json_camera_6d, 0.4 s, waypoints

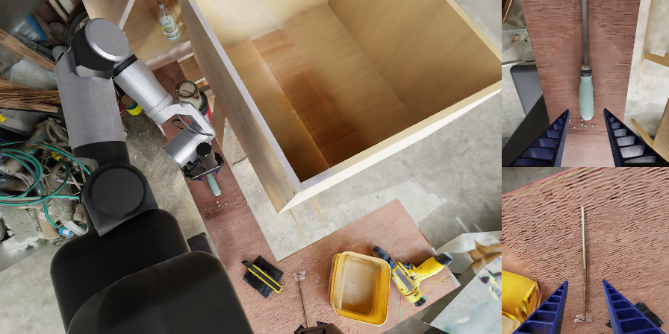R 178 477 830, 0 29 96, -98 17 -5, 48. L -143 28 938, -1 29 96, 90 -42 13, 48. Camera 985, 0 -29 -96
{"right": {"position": [0.178, 0.477, 0.830], "rotation": [0.173, 0.943, -0.285, -0.985, 0.166, -0.047], "gripper": 0.048}, "left": {"position": [-0.143, 0.028, 0.938], "rotation": [-0.435, -0.863, 0.255, 0.900, -0.416, 0.129], "gripper": 0.048}}

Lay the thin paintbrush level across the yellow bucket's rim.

{"right": {"position": [0.172, 0.462, 0.862], "rotation": [0.176, 0.942, -0.284, -0.984, 0.168, -0.050], "gripper": 0.030}, "left": {"position": [-0.144, 0.028, 0.938], "rotation": [-0.434, -0.864, 0.255, 0.901, -0.414, 0.133], "gripper": 0.048}}
